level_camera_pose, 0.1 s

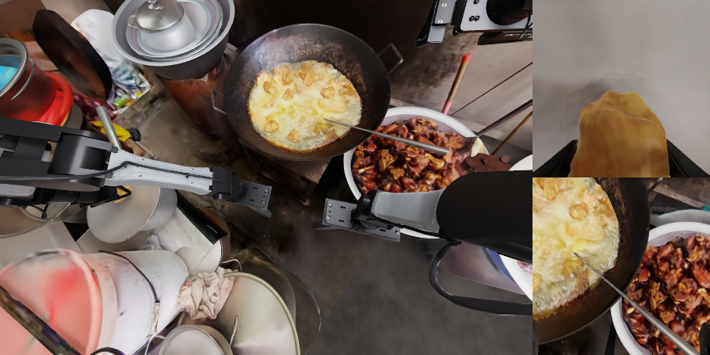R 300 256 326, 6 87 50, 99 0 -13, 98. L -590 536 125, 1 99 16, 97 -5 24, 50. Camera 798, -12 95 30, 99 12 0
R575564331506587550599500487098 L353634281501599516597495524050

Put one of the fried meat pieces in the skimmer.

R575564331506586550599500488098 L350635282497598520597498525046
